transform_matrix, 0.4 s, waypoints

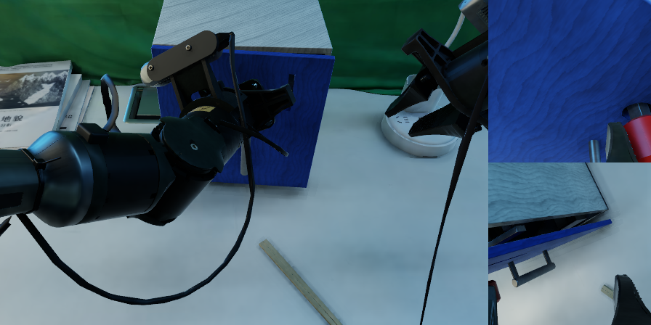R 371 -161 217, 39 37 -85, -41 -75 -52, 31. L 413 25 201, 88 -29 -37, -6 -86 51, 32. Camera 7 41 516, 69 -3 -72, -1 -100 3
right matrix: 0.827 -0.408 0.386 0.371 -0.544 -0.753 0.370 -0.161 0.139 -0.516 -0.845 0.217; gripper: 0.031
left matrix: 0.466 -0.064 0.882 0.413 0.426 -0.858 -0.287 0.025 0.775 0.510 -0.373 0.201; gripper: 0.032

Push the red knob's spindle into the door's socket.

right matrix: 0.827 -0.409 0.385 0.371 -0.544 -0.753 0.369 -0.161 0.139 -0.515 -0.846 0.217
left matrix: 0.413 -0.058 0.909 0.414 0.442 -0.860 -0.256 0.025 0.796 0.508 -0.329 0.199; gripper: 0.000
